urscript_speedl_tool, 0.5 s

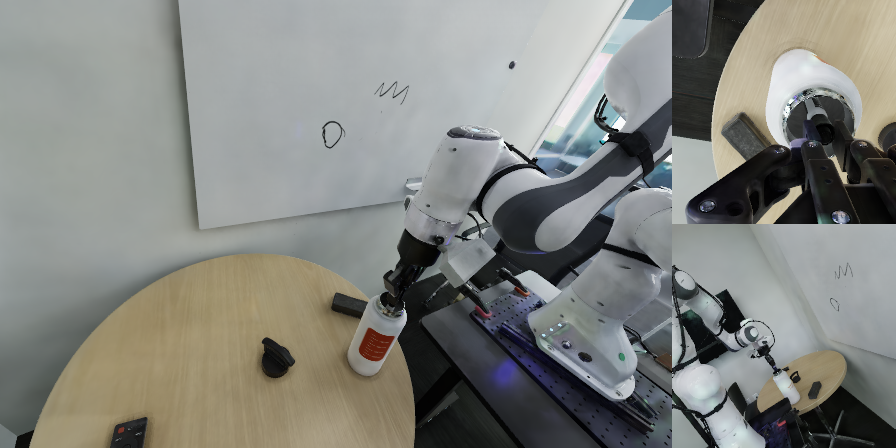R 215 405 385, 0 100 0, -75 0 -66, 17. Camera 655, 12 55 83, 98 -21 0

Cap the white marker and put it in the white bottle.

speedl(in_tool([0.002, -0.003, 0.033, 0.00, 0.00, 0.00]), a=5)
rq_move(255)
